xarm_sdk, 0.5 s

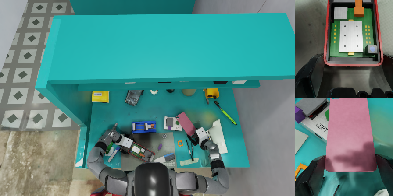R 264 -262 57, 66 38 -64, 50 -86 0, 63. L 191 101 15, -33 -59 -74, -87 49 1, 70. Camera 9 27 1188, 39 -2 -92, -3 -100 1
right.set_servo_cartesian([263.6, -261.7, 56.8, 179.9, -50.0, 30.2])
right.set_gripper_position(662)
left.set_servo_cartesian([191.0, 100.9, 14.7, 179.3, -42.4, -118.7])
left.set_gripper_position(729)

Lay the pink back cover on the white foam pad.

right.set_servo_cartesian([286.7, -311.1, 24.0, 181.0, -43.0, 21.7])
right.set_gripper_position(521)
left.set_servo_cartesian([191.0, 100.8, 14.7, 179.4, -42.5, -118.8])
left.set_gripper_position(570)
